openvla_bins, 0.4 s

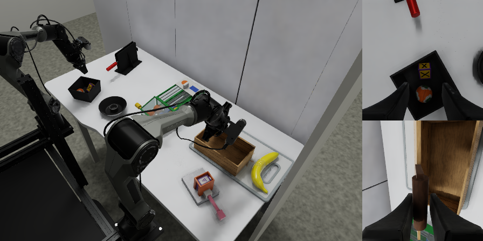R 143 24 874, 37 26 89, -56 83 -1, 20. L -462 -244 1170, 20 52 83, 67 54 -51, 43. Camera 836, 0 -69 -73

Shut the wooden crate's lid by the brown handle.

114 160 140 115 119 134 49 128 128 128 128 128 128 110
